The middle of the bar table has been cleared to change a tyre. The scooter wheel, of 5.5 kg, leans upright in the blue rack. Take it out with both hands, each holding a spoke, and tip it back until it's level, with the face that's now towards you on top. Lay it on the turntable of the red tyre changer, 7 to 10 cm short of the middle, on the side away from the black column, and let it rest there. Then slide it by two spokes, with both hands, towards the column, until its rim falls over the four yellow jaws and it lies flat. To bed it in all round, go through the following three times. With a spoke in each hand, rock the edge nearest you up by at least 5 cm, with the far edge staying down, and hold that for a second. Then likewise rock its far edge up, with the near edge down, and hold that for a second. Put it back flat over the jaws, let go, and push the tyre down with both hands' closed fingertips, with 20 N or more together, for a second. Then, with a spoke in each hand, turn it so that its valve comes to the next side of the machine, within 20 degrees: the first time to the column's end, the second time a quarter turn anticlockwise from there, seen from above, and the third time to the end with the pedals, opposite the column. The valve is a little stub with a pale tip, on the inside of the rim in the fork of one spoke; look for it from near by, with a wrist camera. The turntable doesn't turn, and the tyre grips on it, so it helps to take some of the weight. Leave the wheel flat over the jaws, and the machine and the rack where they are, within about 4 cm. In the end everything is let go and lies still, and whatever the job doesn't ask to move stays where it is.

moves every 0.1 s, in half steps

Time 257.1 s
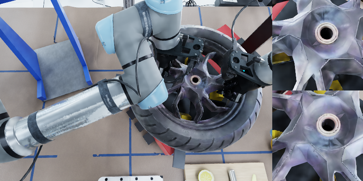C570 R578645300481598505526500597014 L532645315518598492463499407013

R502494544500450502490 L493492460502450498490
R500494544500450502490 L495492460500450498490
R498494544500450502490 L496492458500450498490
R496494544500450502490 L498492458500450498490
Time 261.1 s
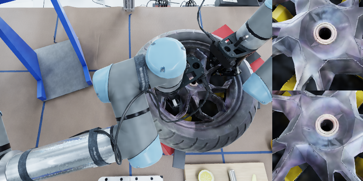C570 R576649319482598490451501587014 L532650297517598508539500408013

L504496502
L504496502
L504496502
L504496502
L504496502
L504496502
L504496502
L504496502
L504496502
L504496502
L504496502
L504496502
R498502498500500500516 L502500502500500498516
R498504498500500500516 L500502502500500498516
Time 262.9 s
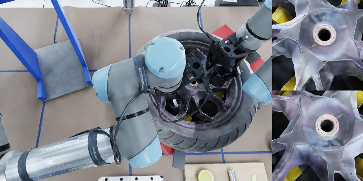C570 R575650319482598490451500587030 L533650297519598508539500408029

R506472502 L488474498
R508464504 L488466498
R508458504 L486462499
R508456504 L488458498
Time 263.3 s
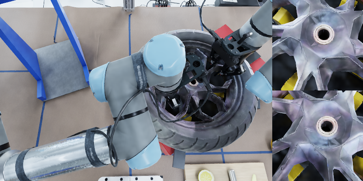C570 R576646319482598490451500587030 L532646296518598508539500408029

R508456504 L488456498
R508456504 L490454498
R508456502500502500500 L490456500500502500500
R510456500500506500500 L488456502500504500500
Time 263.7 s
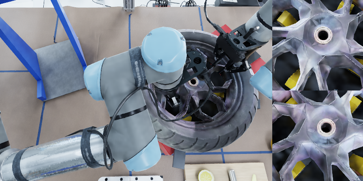C570 R578641319482598490451500587030 L530641296518598508539500408029

R514462492500516500500 L488462508500510500500
R515466483500524502500 L487466514500516500500
R517476473500534502500 L487474520500522500500
R519484467500540500500 L487482524500526500500
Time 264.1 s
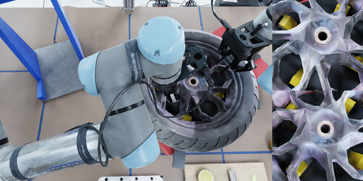C570 R579637318481598491457500590030 L529637297519598507534500406029

R517490461500542500500 L487488528500530500500
R517494459500544500500 L489492530500530500500
R512498456500546500500 L491496532500532500500
R510500456500546500500 L491498532500532500500
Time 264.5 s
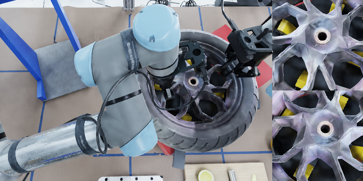C570 R581635314480598495474500597030 L528636300520598504522500403029

R508500456500546500500 L493500532500532500500
R506500456500546500500 L493500532500530500500
R504502454500546500500 L495500532500530500500
R502504454500548500500 L497502532500530500500
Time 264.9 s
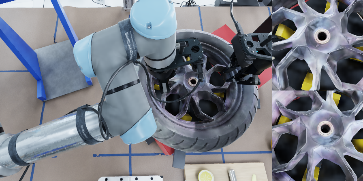C570 R582635308479598499496500600030 L527636304520598501508500400029

R498508454500546500500 L499506532500530500500
R496510456500546500500 L501510532500530500500
R493518462500540500500 L503518528500526500500
R491524468500534500500 L505524524500522500500
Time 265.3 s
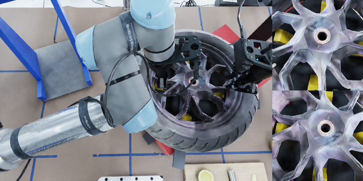C570 R582636303480598503514500599030 L527637307520598499496500400029

R493522478500524500500 L503520518500516500500
R494526486500514502500 L504524512500510500500
R494528492500508502500 L504526508
R494528496 L504526506
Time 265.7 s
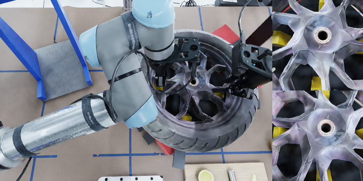C570 R581639301480598505522500598030 L528640309520598498490500400029

R494530498 L506526504
R494528500 L506528500
R496528500 L504526500
R496526500 L504526500
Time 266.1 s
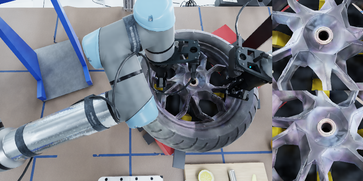C570 R580642301479598505522500597030 L529642309520598498490500401029

R496524500 L502524500
R498522500 L502524500
R498520500 L500522500
R498518500 L500522500
